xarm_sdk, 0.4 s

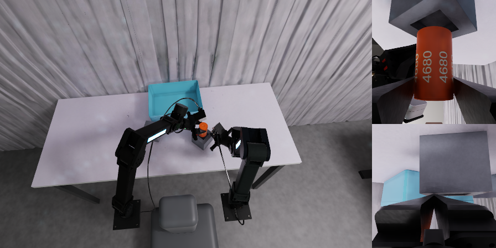R 364 -192 89, 65 57 -49, -65 76 2, 0. L 374 -140 157, 11 -80 -59, 99 14 -2, 46. Camera -150 -35 1072, 52 -2 -86, -7 -100 -2
right.set_servo_cartesian([364.0, -192.0, 89.1, 177.9, 60.4, -141.1])
right.set_gripper_position(0)
left.set_servo_cartesian([374.2, -140.2, 157.3, -178.3, 54.1, 99.7])
left.set_gripper_position(468)

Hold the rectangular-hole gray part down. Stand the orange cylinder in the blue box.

right.set_servo_cartesian([381.1, -179.3, 119.5, 179.1, 52.9, -138.1])
right.set_gripper_position(255)
left.set_servo_cartesian([426.8, -115.1, 191.0, -179.0, 54.9, 113.8])
left.set_gripper_position(307)
